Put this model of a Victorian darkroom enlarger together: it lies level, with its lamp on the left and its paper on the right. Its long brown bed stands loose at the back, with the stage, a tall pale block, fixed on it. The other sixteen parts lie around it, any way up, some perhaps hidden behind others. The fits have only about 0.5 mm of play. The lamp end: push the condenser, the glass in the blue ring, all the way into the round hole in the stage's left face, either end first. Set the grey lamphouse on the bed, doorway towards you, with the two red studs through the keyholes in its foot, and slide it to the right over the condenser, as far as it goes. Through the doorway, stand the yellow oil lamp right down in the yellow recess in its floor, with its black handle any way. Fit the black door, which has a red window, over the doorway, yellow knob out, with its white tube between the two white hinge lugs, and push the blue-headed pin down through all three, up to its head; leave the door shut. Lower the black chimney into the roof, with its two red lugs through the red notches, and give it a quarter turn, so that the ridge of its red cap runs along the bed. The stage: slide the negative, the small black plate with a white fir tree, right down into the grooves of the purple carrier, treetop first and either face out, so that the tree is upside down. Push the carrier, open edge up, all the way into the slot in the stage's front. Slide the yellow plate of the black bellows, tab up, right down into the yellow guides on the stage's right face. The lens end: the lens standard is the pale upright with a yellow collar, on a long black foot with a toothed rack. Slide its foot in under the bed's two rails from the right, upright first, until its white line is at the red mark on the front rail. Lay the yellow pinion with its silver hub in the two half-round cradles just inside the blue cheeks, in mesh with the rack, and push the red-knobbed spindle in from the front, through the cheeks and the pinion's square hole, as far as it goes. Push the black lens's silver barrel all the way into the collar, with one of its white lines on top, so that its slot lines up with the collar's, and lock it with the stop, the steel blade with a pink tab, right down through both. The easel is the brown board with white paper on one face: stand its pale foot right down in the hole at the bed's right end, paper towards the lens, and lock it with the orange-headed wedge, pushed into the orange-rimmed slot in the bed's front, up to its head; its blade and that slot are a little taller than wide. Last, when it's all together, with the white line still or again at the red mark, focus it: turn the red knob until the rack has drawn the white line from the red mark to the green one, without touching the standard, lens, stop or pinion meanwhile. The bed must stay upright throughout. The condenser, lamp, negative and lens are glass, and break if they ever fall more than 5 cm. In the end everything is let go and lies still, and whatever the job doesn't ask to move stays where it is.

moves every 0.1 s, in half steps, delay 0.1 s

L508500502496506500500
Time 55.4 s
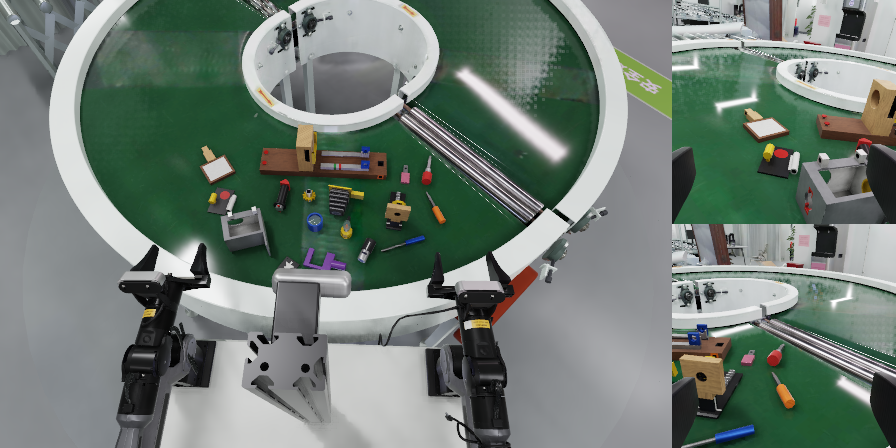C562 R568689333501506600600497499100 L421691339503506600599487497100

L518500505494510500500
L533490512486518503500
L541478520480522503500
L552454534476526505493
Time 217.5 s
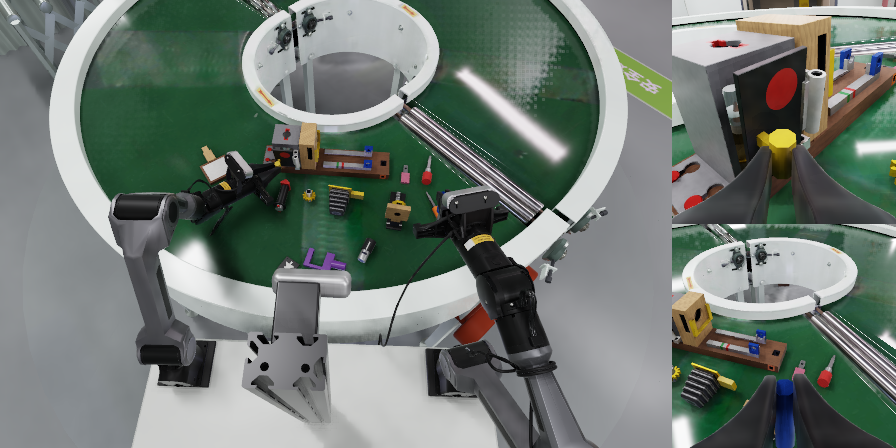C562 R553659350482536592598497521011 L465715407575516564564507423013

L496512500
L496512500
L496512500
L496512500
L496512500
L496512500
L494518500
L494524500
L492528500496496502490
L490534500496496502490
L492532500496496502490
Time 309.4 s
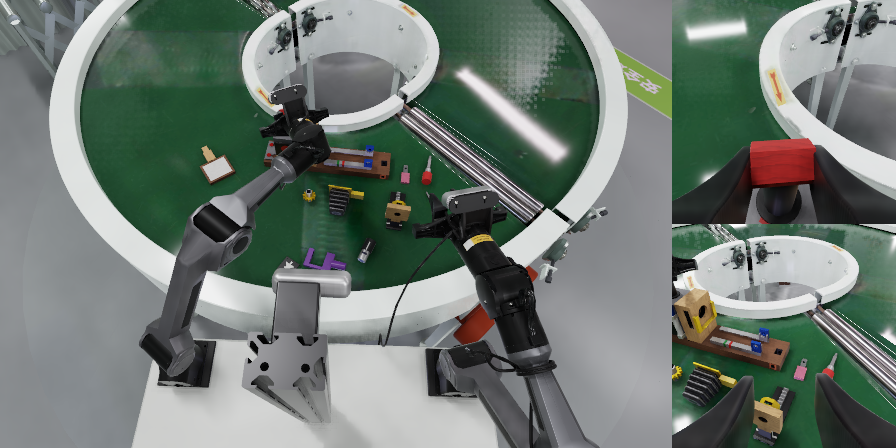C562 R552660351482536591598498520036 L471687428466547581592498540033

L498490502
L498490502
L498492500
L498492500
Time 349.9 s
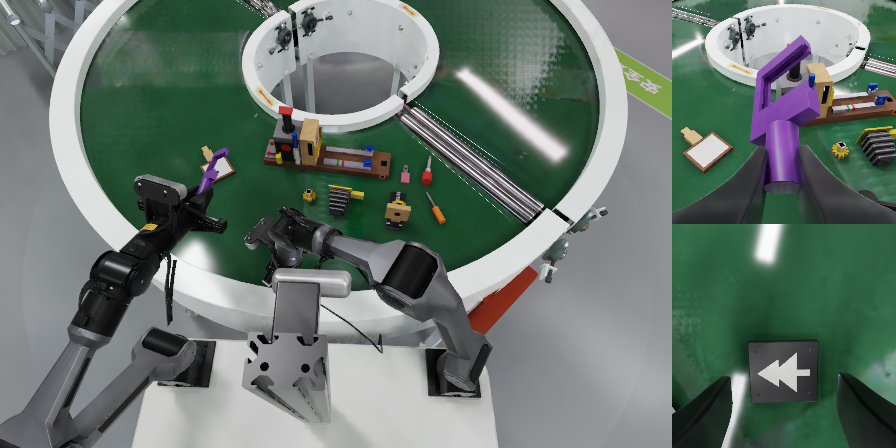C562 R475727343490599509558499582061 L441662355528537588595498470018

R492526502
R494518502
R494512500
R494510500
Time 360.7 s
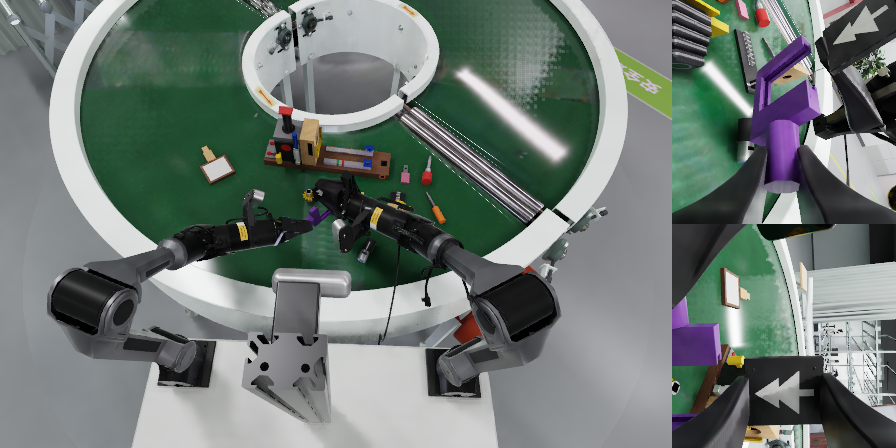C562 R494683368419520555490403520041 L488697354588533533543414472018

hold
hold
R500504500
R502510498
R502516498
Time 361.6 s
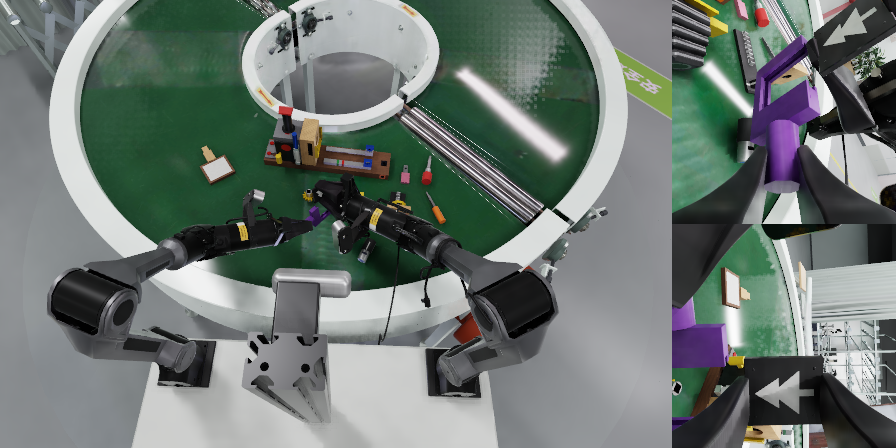C562 R494684368419519555490402520041 L488697354588533533543414471018

R502508494
R502506496
hold
hold
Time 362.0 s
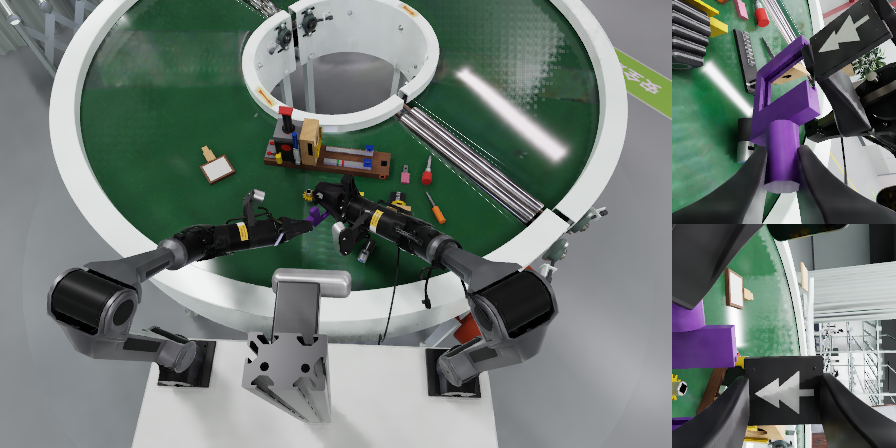C562 R494685368419520555490403521041 L488697354588533533543414471018

hold
R500500498
R502502498500500498490
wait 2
R502502498
R502504498
R502506498
R502506498
R502506498
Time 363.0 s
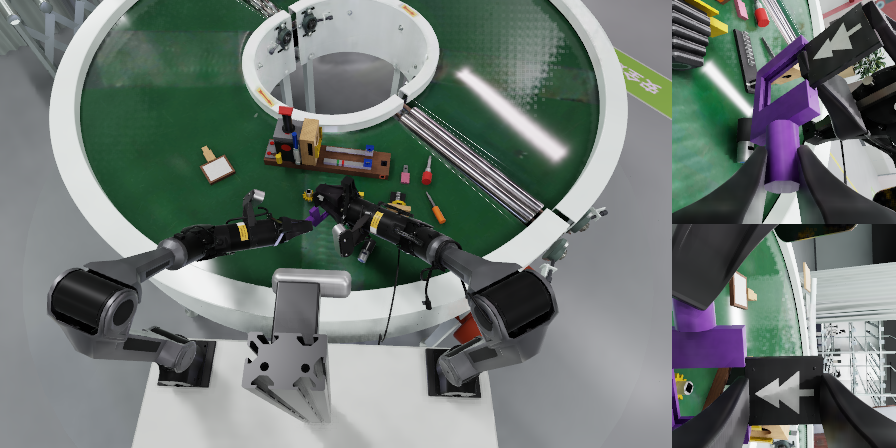C562 R495686367419521555489403521041 L488697354588533533543414471018

R502508498
R500506500
R500504500
hold
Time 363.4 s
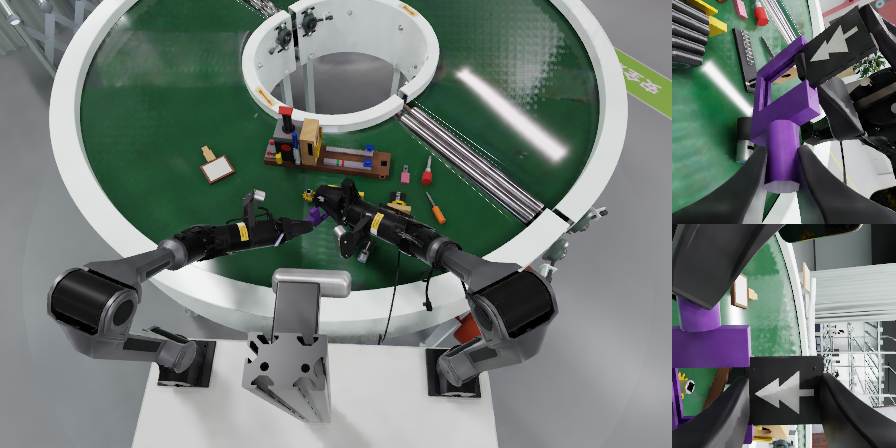C562 R495687367419521555489403520041 L488697354588533533543414471018

hold
R500504502
hold
hold
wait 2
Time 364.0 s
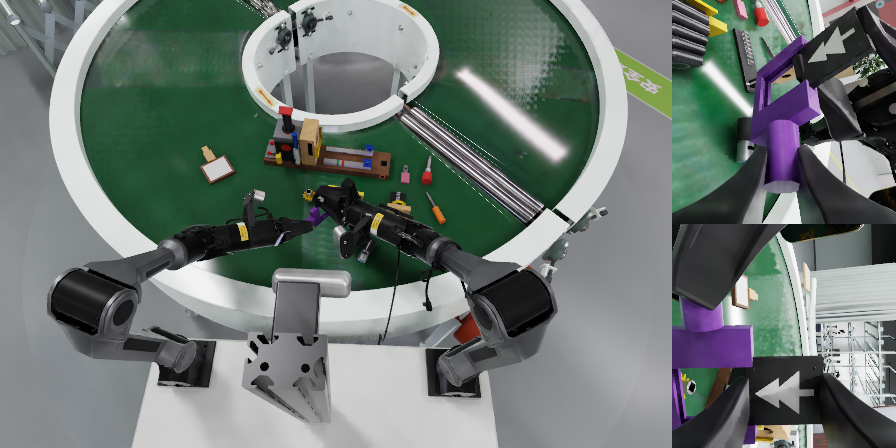C562 R495687367419521555489403521041 L488697354588533533543414471018

R502510498
R502518496
R502516496
R502514496
R500512496
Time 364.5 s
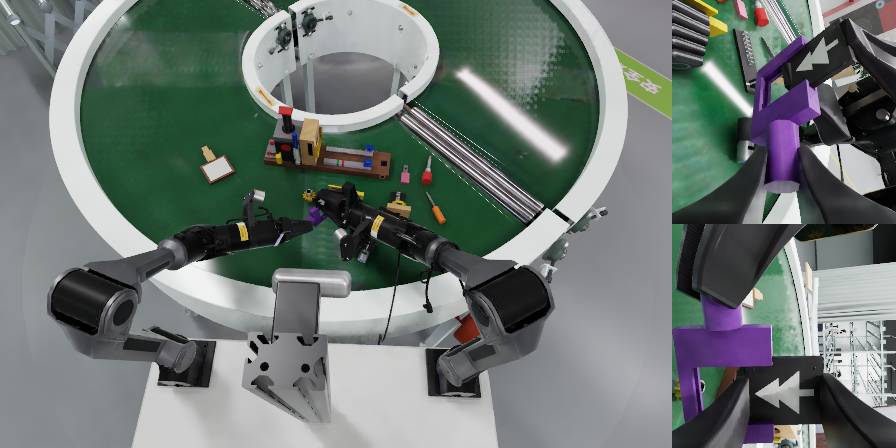C562 R495690366419521555489403521041 L488697354588533533543414471018

R500514494
R500514494
R502518494
R502524494
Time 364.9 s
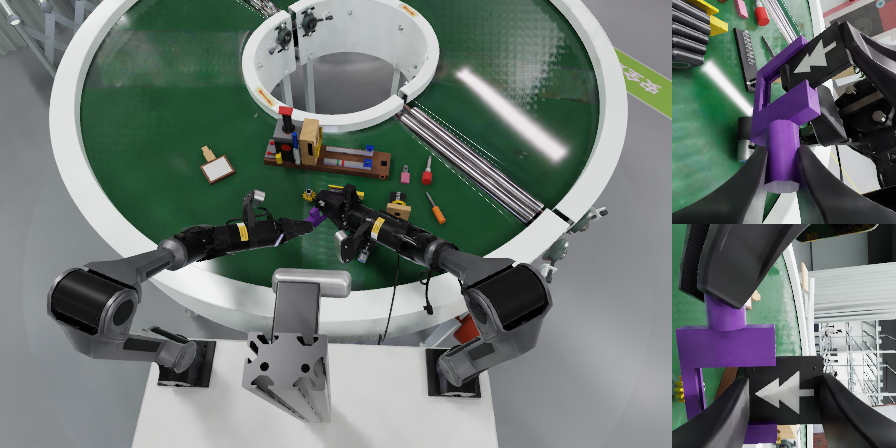C562 R495690366419519555491402520041 L488697354588534533543415471018

R502522494
R502522494
R502520494496500496490
R502520496496500494490
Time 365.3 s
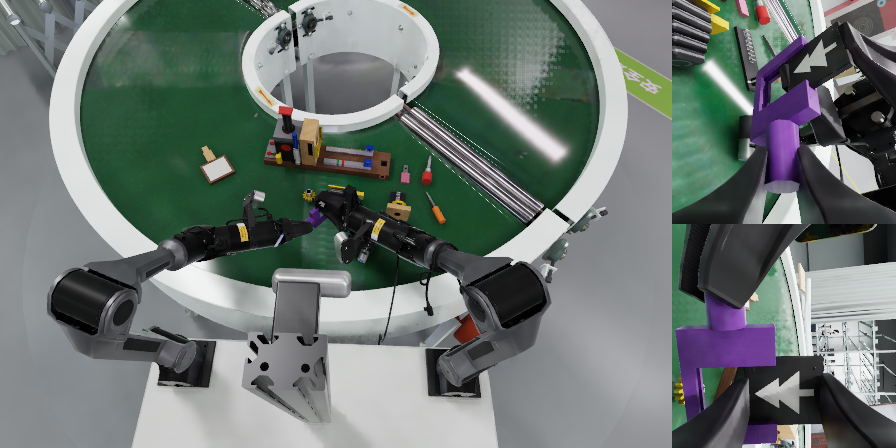C562 R495690366419518555492402519041 L488698354588534533543415471018

R502520494496500494490
R502520496496500494490
R502518496496500494490
R502518496496500494490
R502516498
R502516498
R502514498 L500496500
R502512498 L500496500
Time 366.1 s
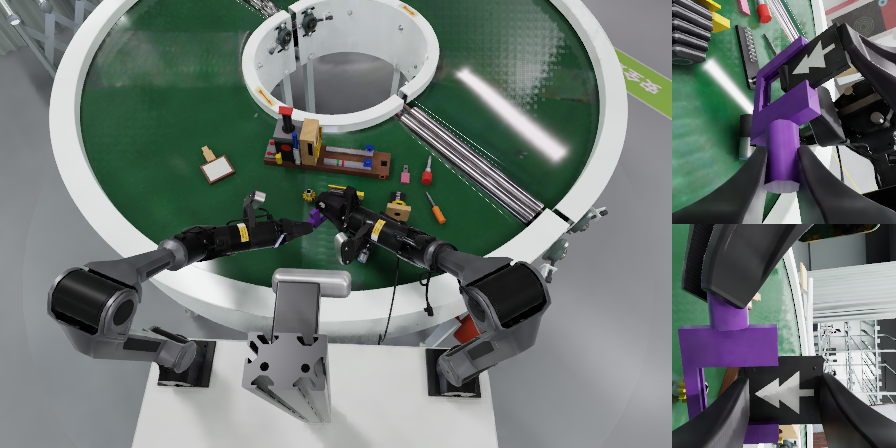C562 R496692365419519555491402520041 L488698354588534532544415472018

R500504500 L500496502
R496480502504500506490
R496480504504500506490
R496482502504500506514
R496482502504500506509
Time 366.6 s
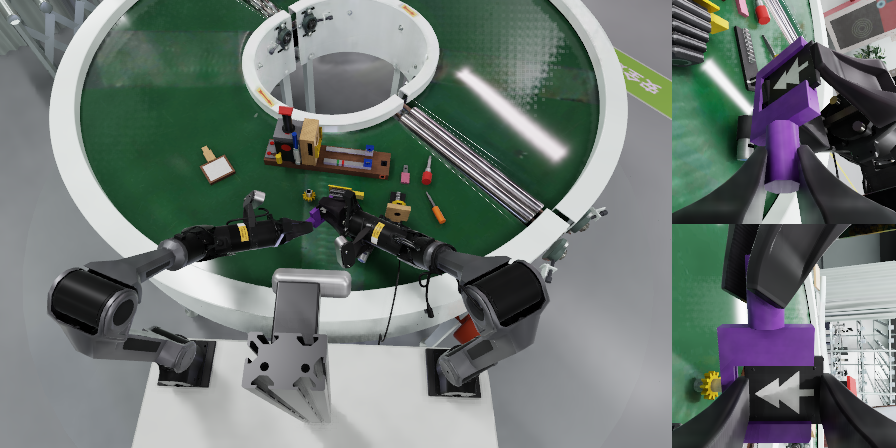C562 R496695365420523555488403523041 L488698354588534533543414472018

R496484502504500504506
R498492500
R500492502
R500492502
R500494502
R498494500
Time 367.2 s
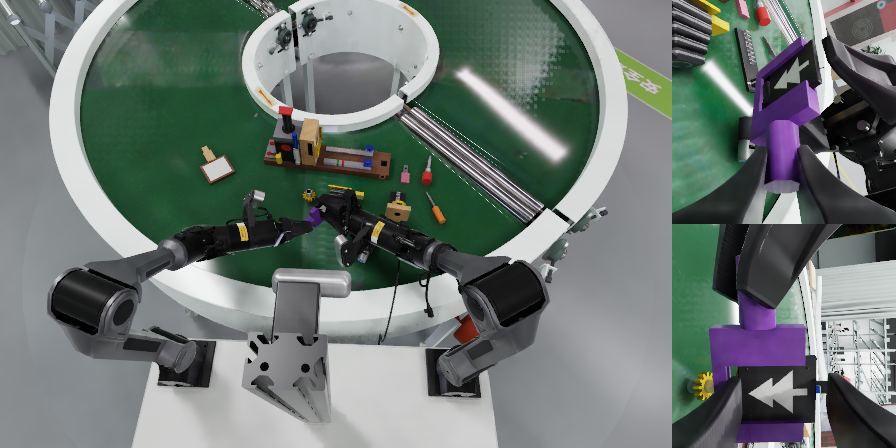C562 R496694365420522555489403522049 L488698354588534533543414472018

R500494500
R500496500
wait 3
R510496494
R517496487
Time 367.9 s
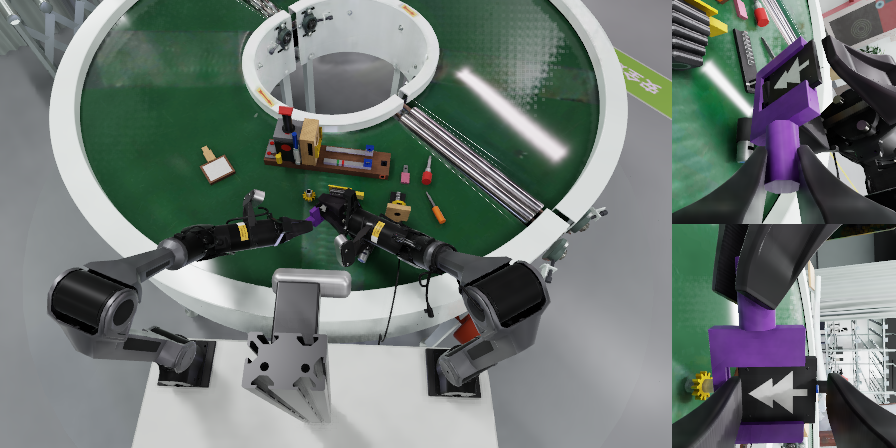C562 R496693365420521555489403522049 L488697354588533533543414471018

R517498485
R519500485
R517500487
R517500487
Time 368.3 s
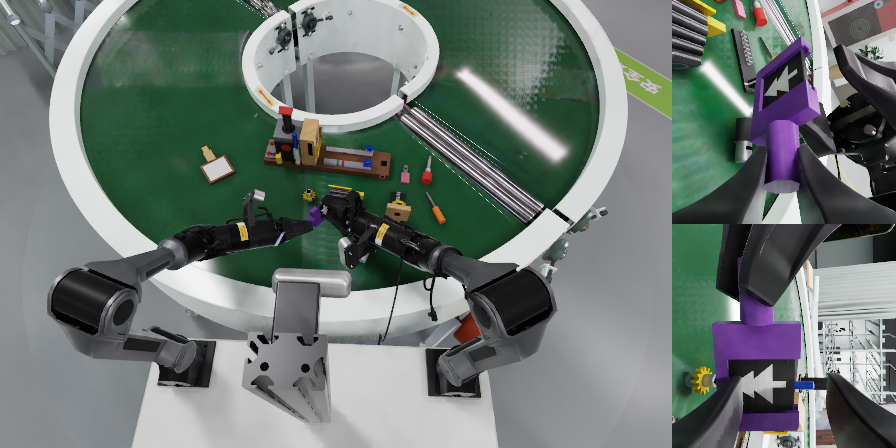C562 R498692363420521556489403520049 L488697354589533533543414471018

R517502487
R517502487
R515502487
R510504492
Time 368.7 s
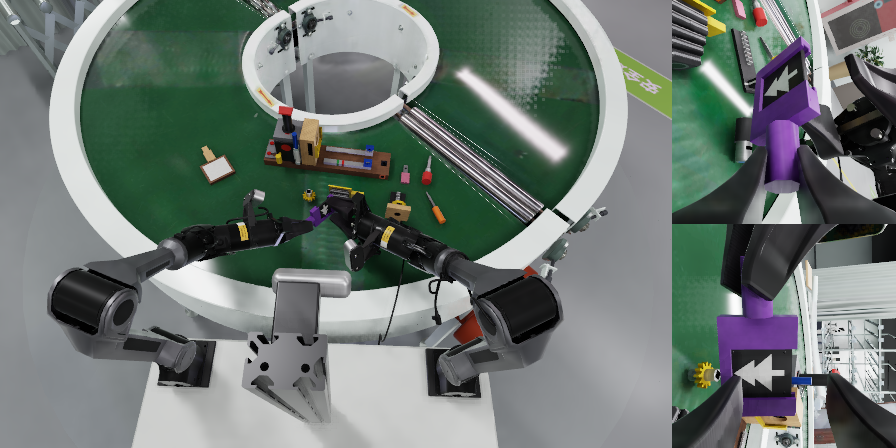C562 R501691362420521556489403520049 L488697354589533533543414471018

R506506494
R506508498
R504508498
R504508498
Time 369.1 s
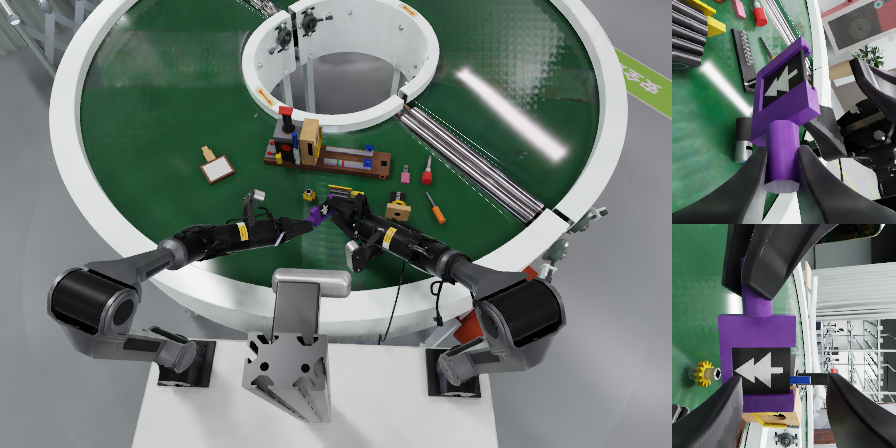C562 R501691361419520556489403520049 L488697354589533533543414471018

R504508498
R504506498
R502504498
hold
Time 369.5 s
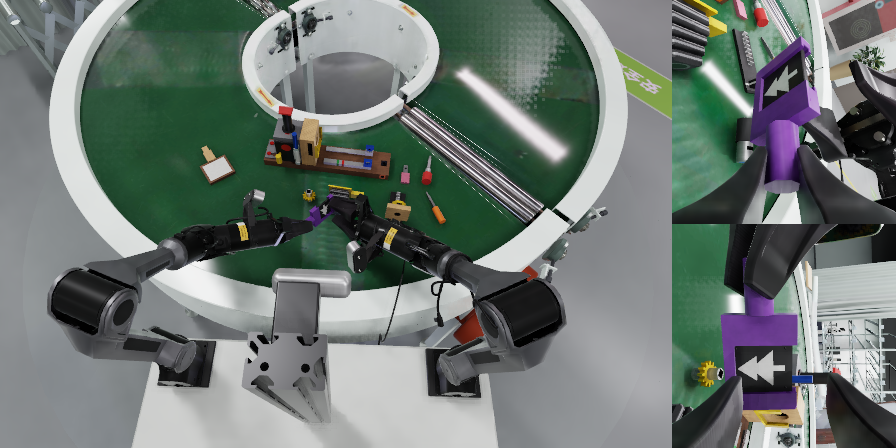C562 R502691361419521555489403521049 L488697354588533533543414471018

hold
hold
R510488504496504500500 L500498504500498500490
R518476505494508502500 L501494512502496498490
R530462509488518507500 L499492516504494496490
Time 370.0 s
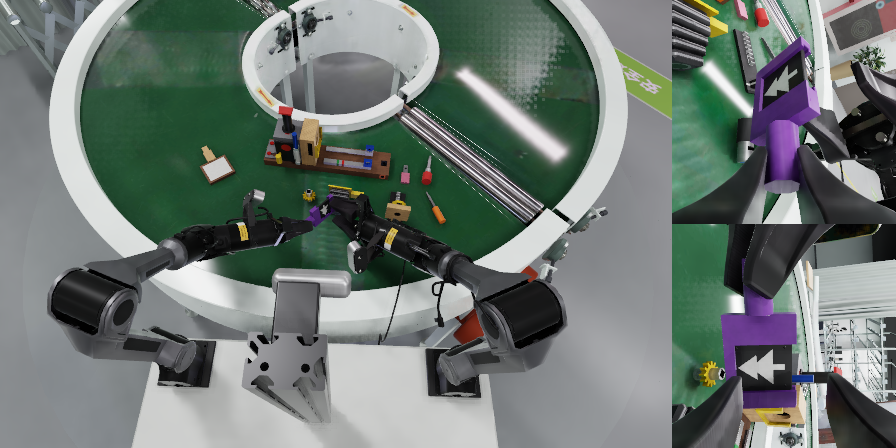C562 R502691360420521556490403522049 L488697354588533533543414471018

R537454510484526509500 L499488520506494494490
R541446510481532513500 L503490526508492494490
R545444510479536517500 L510494532508490494490
R542442508477536523500 L512498537510488494490
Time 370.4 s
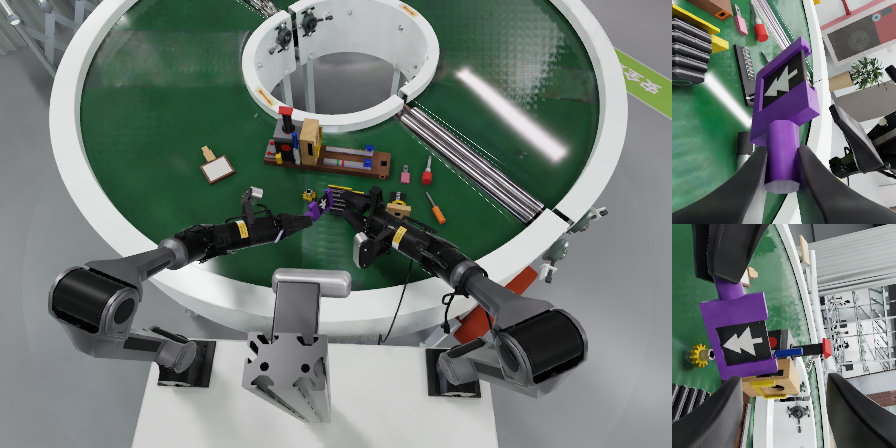C562 R508683361426521564499405531049 L488696357587530538542414471018

R542444506475536525500 L512500539510488494490
R540446504475534529500 L510502544512486495490
R540450502475532529500 L510502544512484495490
R540456500475530531500 L510502544512482497490
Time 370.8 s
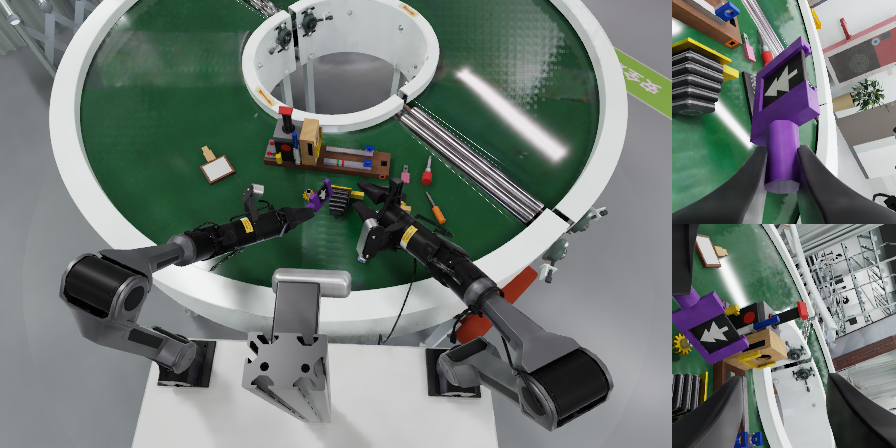C562 R515674360437519575520410540049 L489698364584527547543414472018

R540460500475530531500 L508502544512482499490
R540464500475530531500 L506502544512482501490
R540466500475528531500 L506502542512482503490
R540470498473528531500 L506502540512484503490
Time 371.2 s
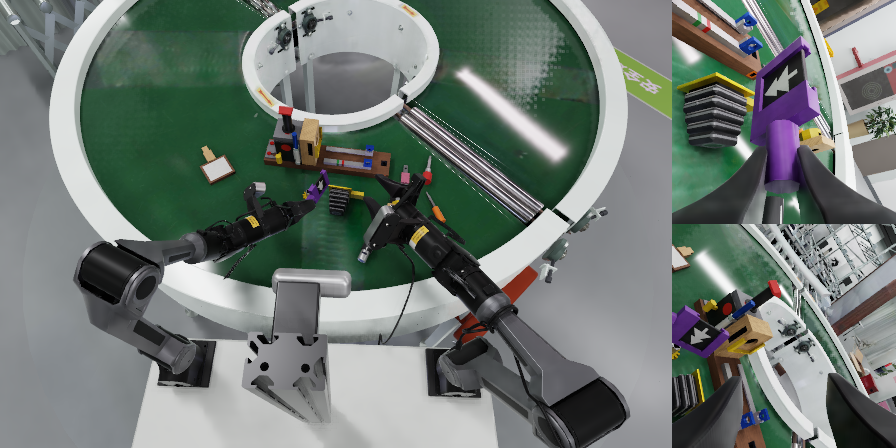C562 R522666359447517583543421544049 L488701371577527558548416475018

R540474498473526531500 L504502538512484505490
R540480496473526531500 L504502536512484505490
R540484496475524531500 L504500536512486507490
R540488496475524529500 L502500536512486507490
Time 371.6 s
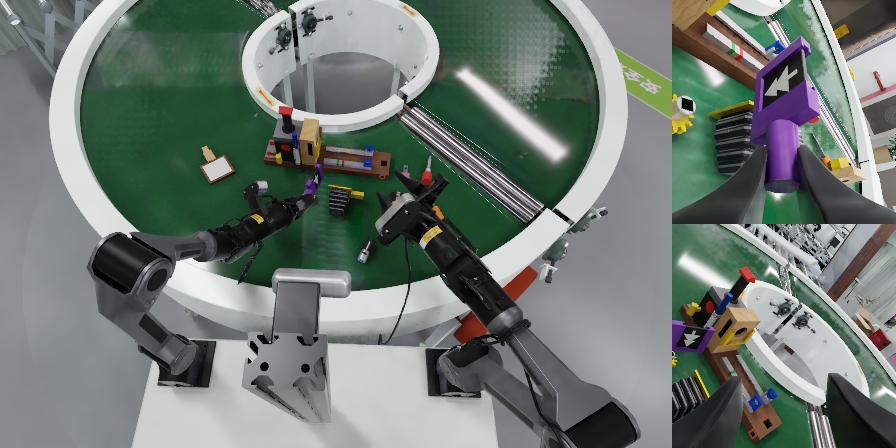C562 R529662358456519588565439545049 L487705378568529567555419480018

R540490496475524529500 L502498536512486507490
R540494496473524529500 L504496534512488509490
R542498496473524527500 L504496534510488510490
R544502496473524527500 L506492534510490508490
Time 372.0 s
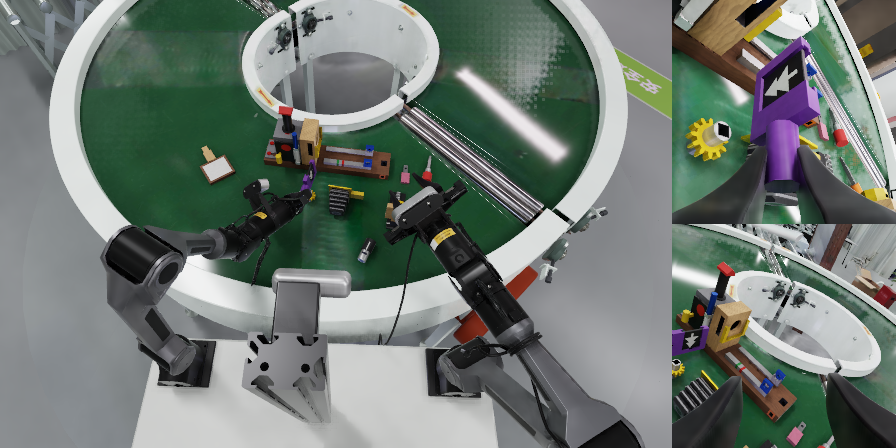C562 R536660356464523590581459542049 L484709384558533575562423486018

R544504494473524525500 L506490532510492508490
R544508492473524525500 L507488530510494508490
R542508492475524523500 L509484528510496508490
R530508497483518515500 L513480519510500504490
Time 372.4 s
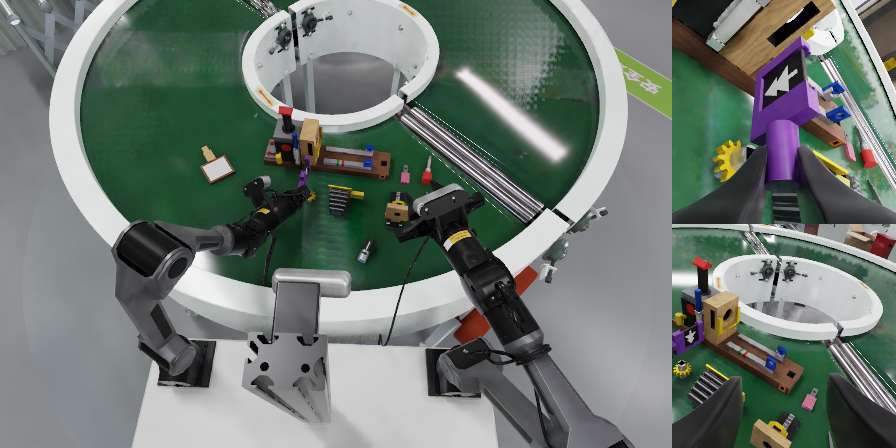C562 R543660353472530591592482534049 L482713389549536579568427492018

R526506499486514509500 L515476515512504501490
R526504501488512507500 L517472513512506501490
R524502501490510504500 L517470513512506501490
R518502501492506500500 L517468511512506499490
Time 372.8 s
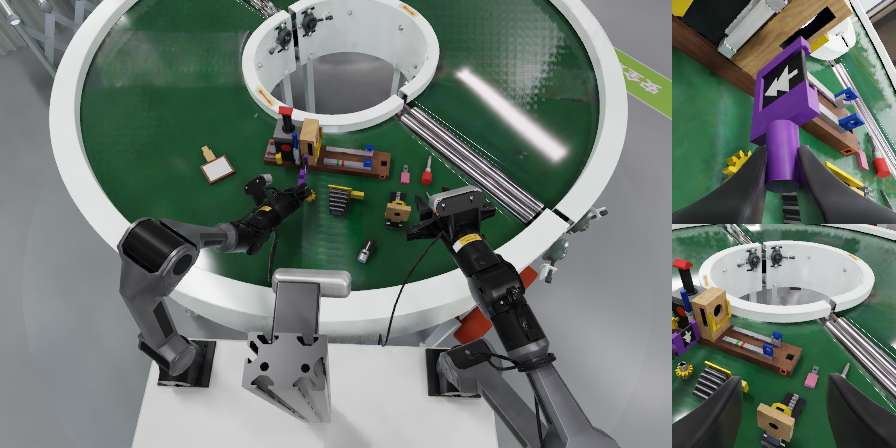C562 R548661351477535591596495526049 L482714391546538580569428494018

R516500503496504496500 L515468511512506499490
R516498505498504494500 L515468513512504499490
R516498507498504494500 L513468515512504499490
R516498507498504494500 L513468515512504501490
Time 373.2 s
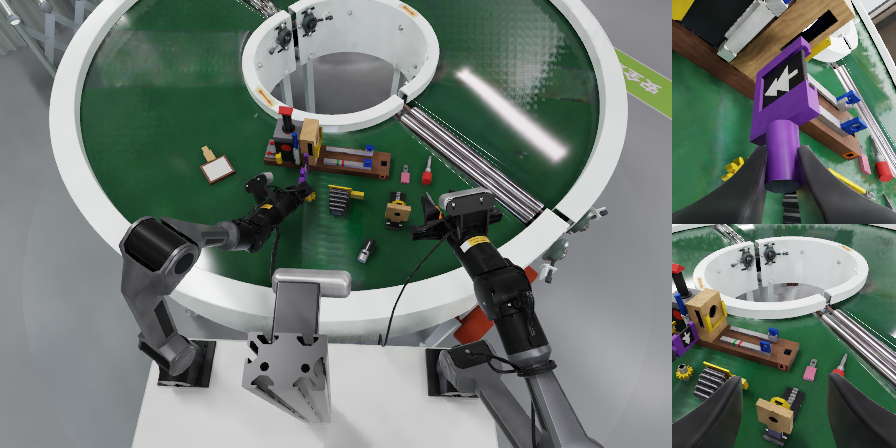C562 R551661350479536591597500522049 L482714392545538581570428495018

R510500508498502494500 L513468511512506501490
R504500508500500492500 L514468507514508499490
R502500510500500492500 L514468505514508499490
R500502510498500492500 L516466505514508499490
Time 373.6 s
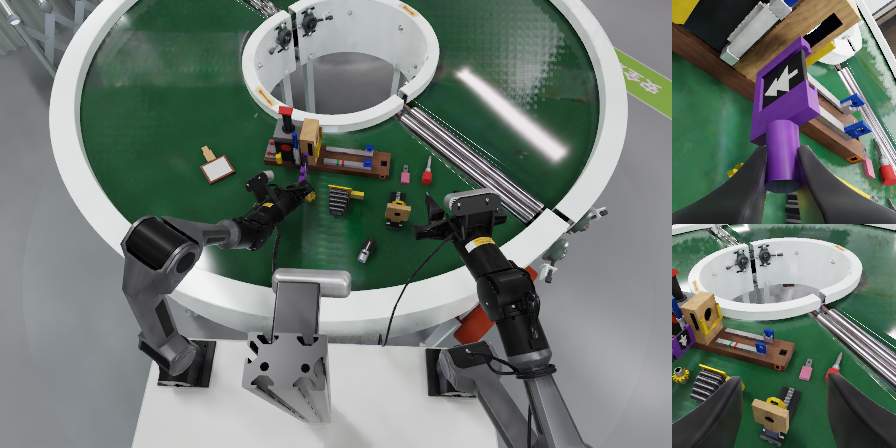C562 R552660350480535592598501521049 L482715393544539581570429496018

R500502510498500492500 L516464505514508497490
R500502510498498492500 L514466503514506497490
R500504508498498492500 L510472502510506498490
R498506508498498494500 L506480502506502498490
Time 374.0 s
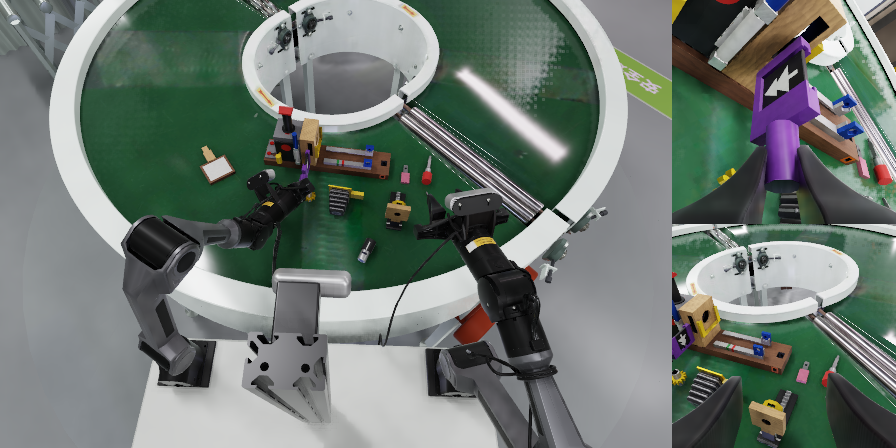C562 R552659350481534592598499521049 L483713394546536581570429492018

R498506506 L502486500
R500502504 L500492500
hold
hold
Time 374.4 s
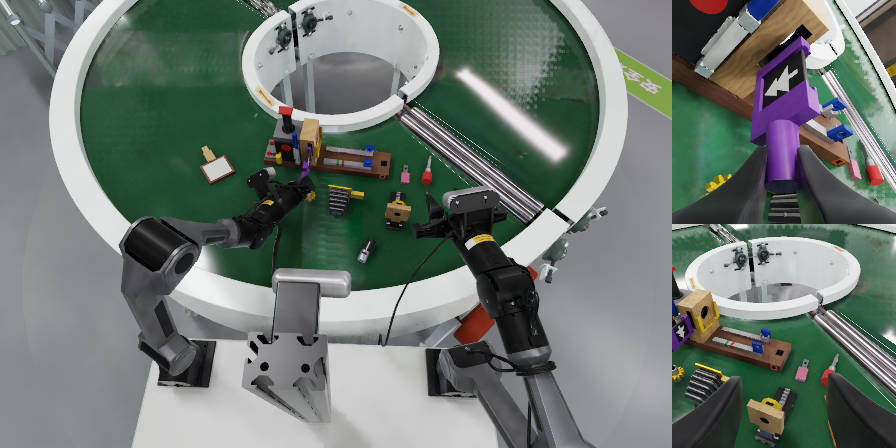C562 R552660351481536591598498521049 L484711394547534581570429490018

hold
hold
L500500504
L500498510
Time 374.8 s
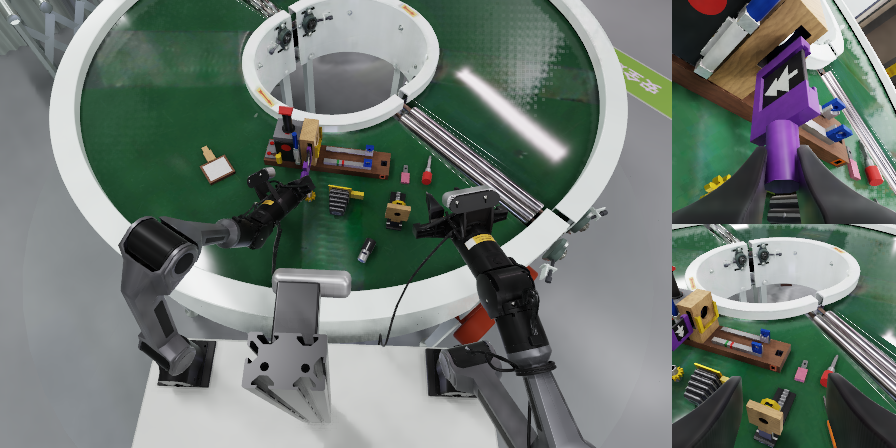C562 R552660351481536591598498521049 L484711394547534582570429490018

L500498508
L500502504
L500510500
L500510500
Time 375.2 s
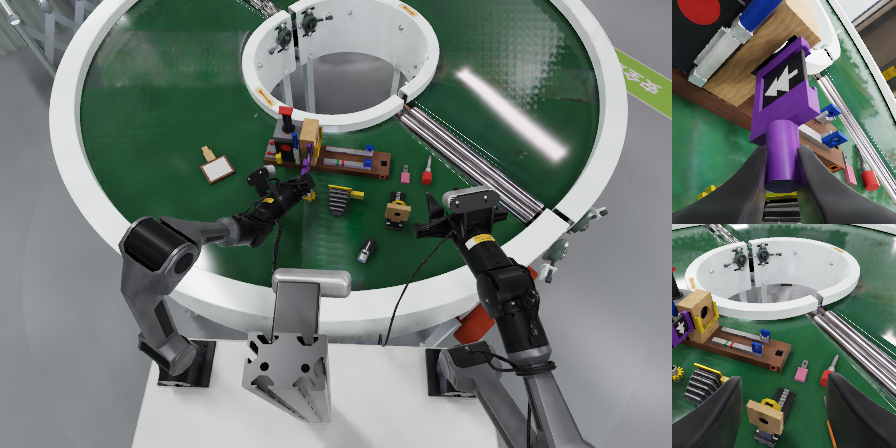C562 R552660351481536591598498521049 L484709395547533582569428489018

L500510500
L500510500
L500508500
L500508500
L500506500
L500504500
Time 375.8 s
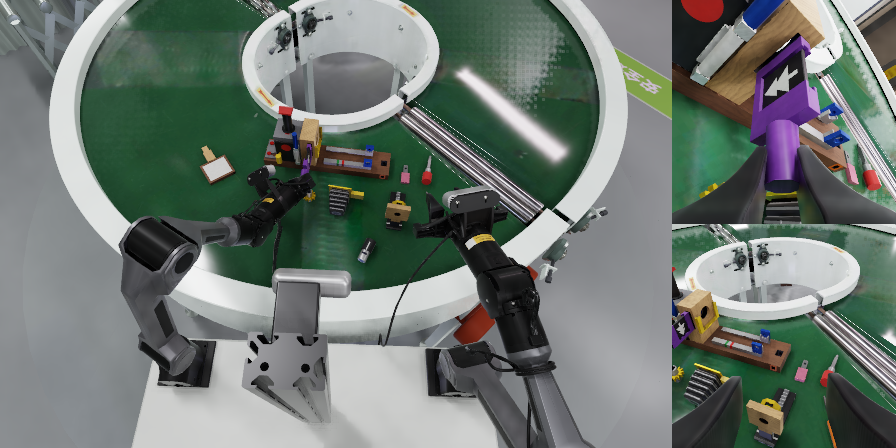C562 R552660351481536591598498521049 L484710395547534582569428490018

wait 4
L502500502502500502490
L502500504
L500500506
L500498508
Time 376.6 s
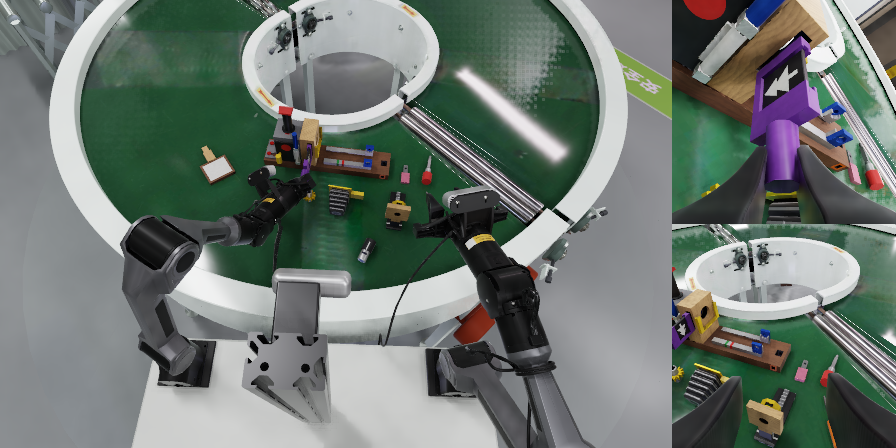C562 R552660351481536591598498521049 L484711396546534582569429490018

L498496508
L498496508
L500498506
L500498504
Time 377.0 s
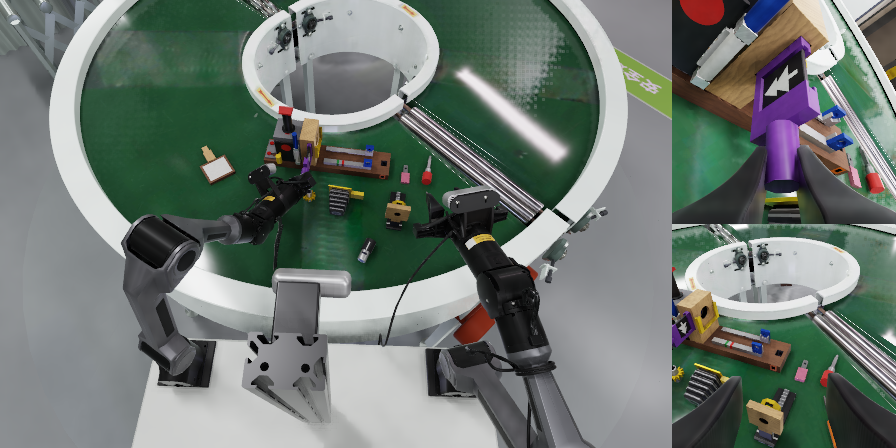C562 R552660351481536591598498521049 L484710397546534582570429490018

hold
hold
hold
L501498512502500500509
L503498522
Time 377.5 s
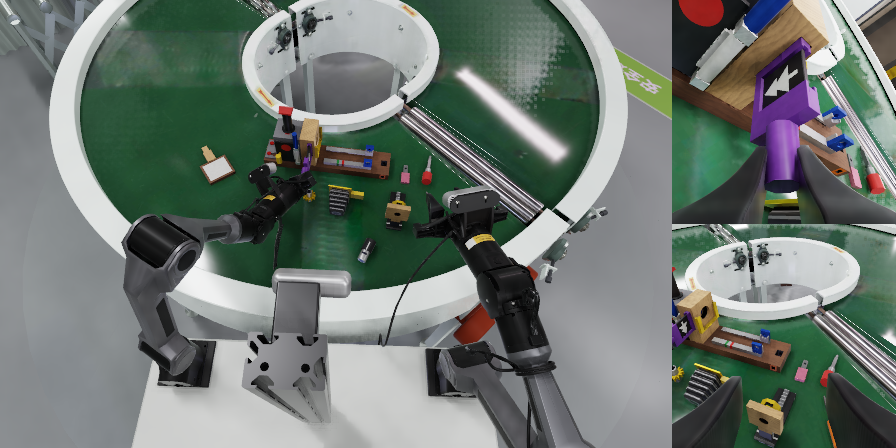C562 R552660351481536591598498521049 L484710397546534582570429490018

L503498526
L503498522
L503498518
L505498516
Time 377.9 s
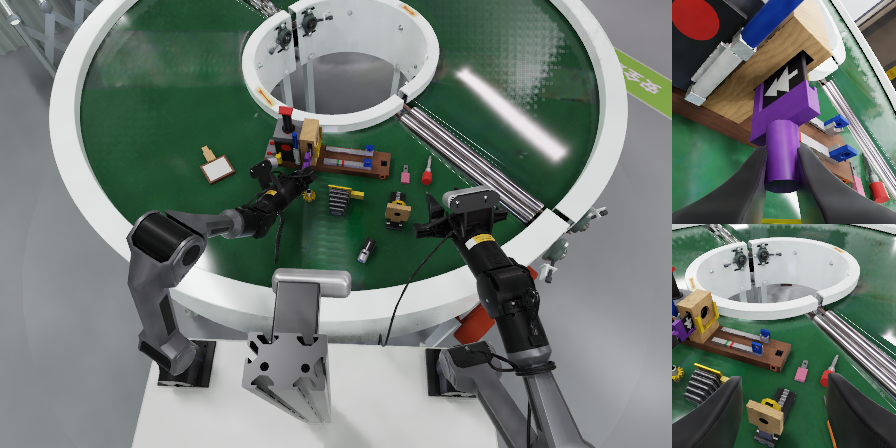C562 R552660351481536591598498521049 L485710401546534582570429490018

L505498516
L503498516
L503498512
L502498506
